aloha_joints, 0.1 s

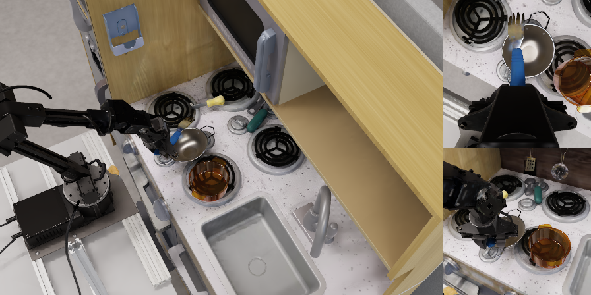R joints -3 -27 62 14 43 -41, 172 12 86, 23 13 -96, 49 -87 0, 23. Camera -6 -589 1078, 25 47 -85, 89 -46 1
[-0.044, -0.472, 1.078, 0.238, 0.749, -0.723, 0.42]

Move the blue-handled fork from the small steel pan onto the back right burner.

[-0.044, -0.493, 1.068, 0.218, 0.763, -0.703, 0.00]
